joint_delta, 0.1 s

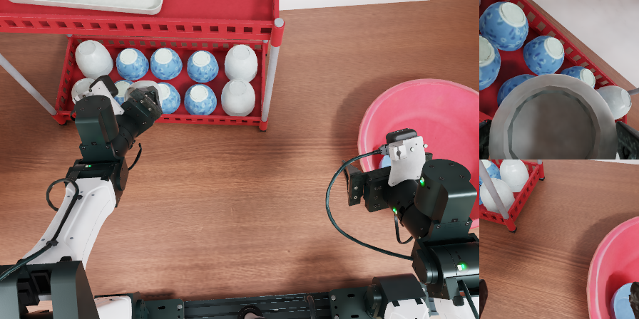R joints 1 36 40 -38 -8 -4, 245 -214 236, 80 17 -58, 20 -98 -1, 96. L joints 0 84 43 11 11 -39, 425 217 166, 84 -20 -50, 19 -76 62, 77. Camera 33 38 899, 33 -2 -95, -6 -100 0

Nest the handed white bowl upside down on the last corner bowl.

R506502511497513504501 L550616630415373627459
